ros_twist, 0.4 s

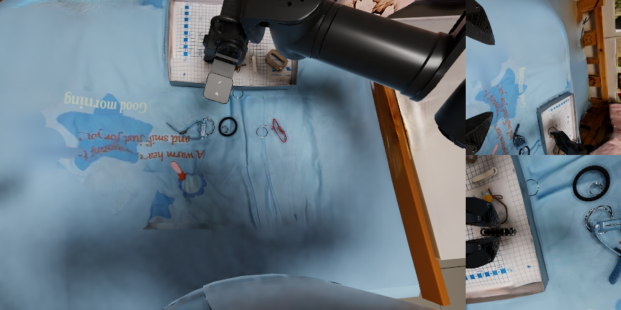R 540 10 112, 32 11 -94, 25 95 20, 12. L 268 431 280, 75 -35 -57, -40 -92 4, 92. Camera 157 41 680, 24 -9 -97, -7 -99 8

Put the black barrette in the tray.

right_twist: {linear: {x: 0.110, y: -0.002, z: -0.041}, angular: {x: 0.00, y: -0.11, z: 0.30}}
right_gripper: {position: 0.000}
left_twist: {linear: {x: 0.000, y: 0.000, z: 0.000}, angular: {x: 0.00, y: 0.00, z: 0.00}}
left_gripper: {position: 0.092}
